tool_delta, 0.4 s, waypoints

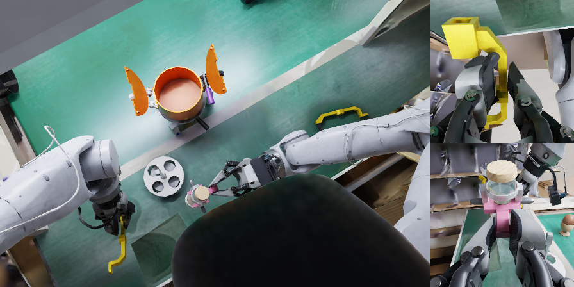R -4 782 46, -90 -21 -39, -40 0 92, 14. L -236 867 -38, 5 84 -53, 98 7 21, 8. Camera 1037, 0 98 19, 100 0 0

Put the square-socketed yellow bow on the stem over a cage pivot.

R500500500500500500489 L514537463470481462492
